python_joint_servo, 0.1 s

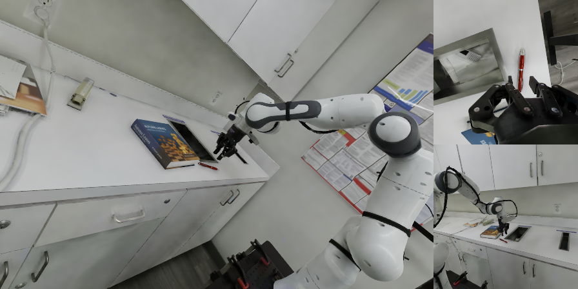R joints 12 17 -17 -117 6 135 -80, 594 -50 76, 2 -1 -100, -94 34 -3, 41. Camera 176 791 401, 46 -84 -29, -60 -53 60
arm.servo_j([0.211, 0.304, -0.304, -2.047, 0.108, 2.353, -1.397])
arm.gripper.move(0.041)

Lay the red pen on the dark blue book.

arm.servo_j([0.216, 0.294, -0.299, -2.062, 0.117, 2.331, -1.395])
